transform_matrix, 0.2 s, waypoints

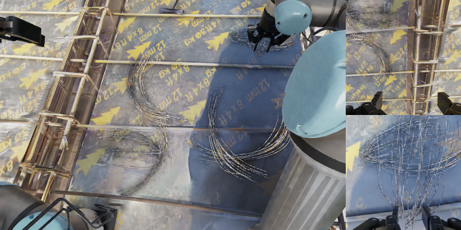R 682 -209 91, 3 -1 -100, -9 -100 1, 41. L 370 366 423, 46 2 -89, 1 100 3, 87. Camera 79 1 767, 41 10 -91, 13 -99 -6
right matrix: 0.995 -0.091 0.031 0.682 -0.091 -0.996 -0.013 -0.209 0.032 0.010 -0.999 0.091; gripper: 0.041
left matrix: -0.888 0.011 0.460 0.370 0.023 1.000 0.020 0.366 -0.459 0.028 -0.888 0.423; gripper: 0.087

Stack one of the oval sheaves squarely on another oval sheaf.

right matrix: 0.821 -0.570 0.042 0.755 -0.567 -0.822 -0.060 -0.146 0.069 0.026 -0.997 0.088; gripper: 0.001
